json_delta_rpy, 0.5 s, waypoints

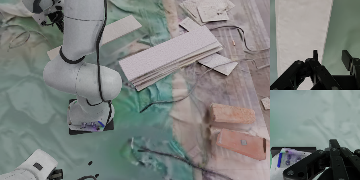R -149 39 216, -5 22 -97, -100 -5 5, 1. L -149 769 28, 18 -31 -93, -48 80 -36, 47. Camera 126 -32 927, 6 43 -90, 99 -13 0

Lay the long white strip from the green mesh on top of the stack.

{"right": {"position": {"x": 0.1, "y": 0.0, "z": 0.0}}, "left": {"position": {"x": 8.9, "y": -21.3, "z": -1.2}, "rotation": {"roll": 0.6, "pitch": 0.5, "yaw": -0.5}, "grip": 0.53}}
